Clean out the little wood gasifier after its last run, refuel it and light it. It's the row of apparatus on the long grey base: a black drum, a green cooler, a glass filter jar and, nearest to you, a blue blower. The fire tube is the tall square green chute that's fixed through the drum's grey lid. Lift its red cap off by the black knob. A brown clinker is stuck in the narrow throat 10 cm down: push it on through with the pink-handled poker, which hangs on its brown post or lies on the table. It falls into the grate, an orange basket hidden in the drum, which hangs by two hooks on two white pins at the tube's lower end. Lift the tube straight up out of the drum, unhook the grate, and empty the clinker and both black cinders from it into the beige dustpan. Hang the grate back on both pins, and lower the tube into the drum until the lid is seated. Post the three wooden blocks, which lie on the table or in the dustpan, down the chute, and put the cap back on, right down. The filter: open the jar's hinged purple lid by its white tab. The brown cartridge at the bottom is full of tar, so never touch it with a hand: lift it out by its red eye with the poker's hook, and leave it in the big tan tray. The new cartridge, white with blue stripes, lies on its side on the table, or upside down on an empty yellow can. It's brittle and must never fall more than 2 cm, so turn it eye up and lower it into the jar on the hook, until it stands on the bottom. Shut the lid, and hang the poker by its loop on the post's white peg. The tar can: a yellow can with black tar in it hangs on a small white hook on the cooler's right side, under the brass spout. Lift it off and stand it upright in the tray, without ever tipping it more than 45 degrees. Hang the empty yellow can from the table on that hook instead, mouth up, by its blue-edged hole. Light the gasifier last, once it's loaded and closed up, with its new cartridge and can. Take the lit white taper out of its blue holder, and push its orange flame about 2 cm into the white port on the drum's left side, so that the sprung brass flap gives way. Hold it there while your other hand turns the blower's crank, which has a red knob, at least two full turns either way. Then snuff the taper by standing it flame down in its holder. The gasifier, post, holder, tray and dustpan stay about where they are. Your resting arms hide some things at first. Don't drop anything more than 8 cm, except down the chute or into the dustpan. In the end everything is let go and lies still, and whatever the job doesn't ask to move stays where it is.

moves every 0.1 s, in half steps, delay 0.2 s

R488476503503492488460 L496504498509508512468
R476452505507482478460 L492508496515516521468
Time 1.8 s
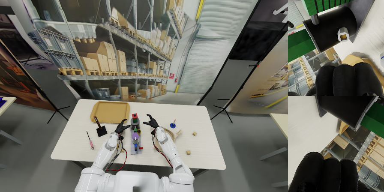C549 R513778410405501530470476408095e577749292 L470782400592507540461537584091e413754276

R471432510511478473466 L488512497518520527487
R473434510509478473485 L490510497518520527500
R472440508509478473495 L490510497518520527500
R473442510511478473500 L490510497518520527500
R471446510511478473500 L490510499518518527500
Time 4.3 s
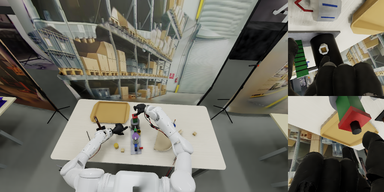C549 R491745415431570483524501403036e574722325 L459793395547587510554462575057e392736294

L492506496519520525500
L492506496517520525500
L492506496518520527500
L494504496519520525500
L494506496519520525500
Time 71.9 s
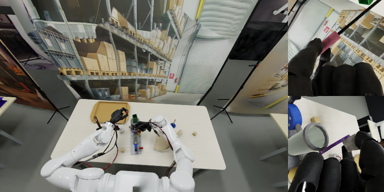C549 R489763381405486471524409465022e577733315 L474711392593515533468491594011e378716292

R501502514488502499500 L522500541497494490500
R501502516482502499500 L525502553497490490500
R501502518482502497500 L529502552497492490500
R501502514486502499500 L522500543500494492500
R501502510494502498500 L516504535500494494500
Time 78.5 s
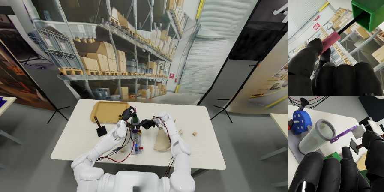C549 R498765388405482476522404484034e572726323 L487734415590501544456503590011e404740304

L506396466504502498500
L510420429504504498500
L511454417
L510470423502504500500
L510478425
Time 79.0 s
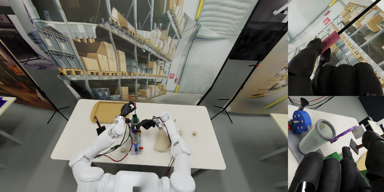C549 R498765388405482476522404484034e572726323 L488709404590500543457502590011e400736306

L507486452
L509494449500504500500
L506502438
L510504425
L507504452500502500500
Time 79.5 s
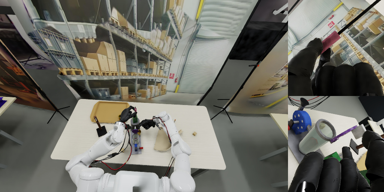C549 R498765388405482476522404484034e572726323 L490706391591500541459502591011e397737300

L506528464
L504550464500502500500
L507568456
L504544472
L503548484
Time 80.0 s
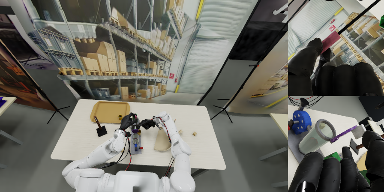C549 R498765388405482476522404484034e572726323 L492714378592499540460501592011e394739291

L501558486
L501582484
L501554490
L502554494
L500560496
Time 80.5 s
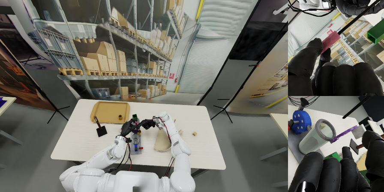C549 R498765388405482476522404484034e572726323 L492727375592500540460502592011e393740284

L500558496
L500548498
L502542498
L502546498
L502526500
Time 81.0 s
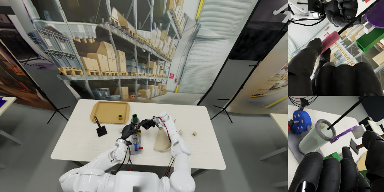C549 R498765388405482476522404484034e572726323 L492738374592500540460501592011e393740281

L500522500
L500520500
L500524500
L502518500
L502516498
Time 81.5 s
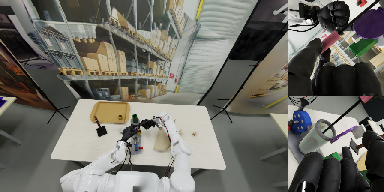C549 R498765388405482476522404484034e572726323 L492745374592500540460502592011e394741280

L502516498
L502516500
L500514500
L500506500
hold
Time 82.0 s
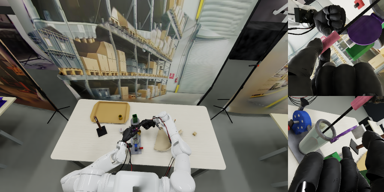C549 R498765388405482476522404484034e572726323 L492749374592500540460502592011e395742279

hold
hold
L506504502502504500500
L510510503
L508512506
L504508502
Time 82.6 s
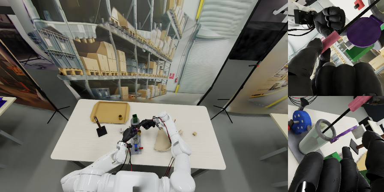C549 R498765388405482476522404484034e572726323 L493750374592500539461501592011e395742279

L502512502
L500518502
L500522500
L500520500
L502522500
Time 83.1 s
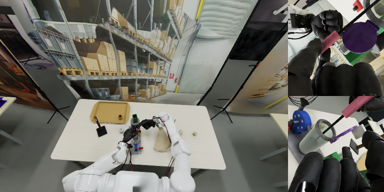C549 R498765388405482476522404484034e572726323 L493754375592500538462501592011e396743279

L500522500
L494514496
L488506493
L484502493
L482500495
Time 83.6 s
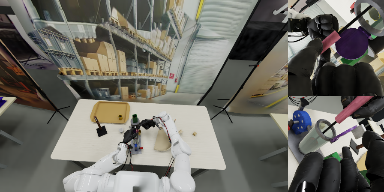C549 R498765388405482476522404484034e572726323 L493758374593500538462501593011e397744279

L488492497
L494484498
L498480500
L498480500
L498466500
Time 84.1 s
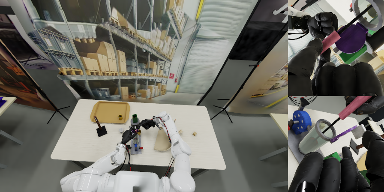C549 R498765388405482476522404484034e572726323 L491756373592499538462501592011e394742278

L498452500
L500436500502512500500
L500430500502524500500
L498420504504532500500
L498418504504536500500
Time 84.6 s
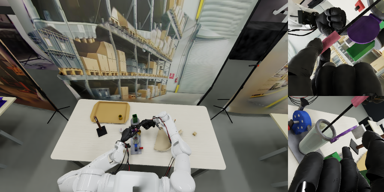C549 R498765388405482476522404484034e572726323 L491746373595500533467502595011e391738279

L496416504504538500500
L496416504504538500500
L496418504504536500500
L494420506504536502500
L494450508504520502500
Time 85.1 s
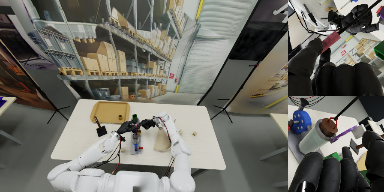C549 R498765388405482476522404484034e572726323 L492726372600499495505502600011e382726286

L495478510
hold
hold
hold
hold
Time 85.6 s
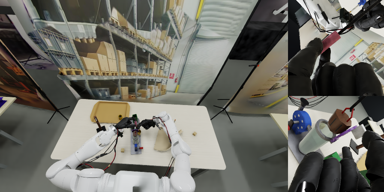C549 R498765388405482476522404484034e572726323 L491720373599499486514501599011e381723289

hold
hold
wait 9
L471496492500494500500
L441494483500490500500
L447496483500492500500
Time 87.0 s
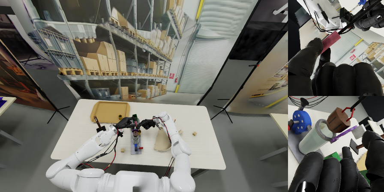C549 R498765388405482476522404484034e572726323 L489719372599499488512501599011e379719287

L449498483500492500500
L437496482500488500500
L447500485498490502500
L449504489498490502500
L438502496500484500500
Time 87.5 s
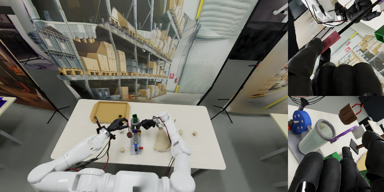C549 R498765388405482476522404484034e572726323 L475717369600499497503500600011e371701280

L448508497498486502500
L453516511496486502500
L445518525498478500500
L453516525498480500500
L464520534498482500500
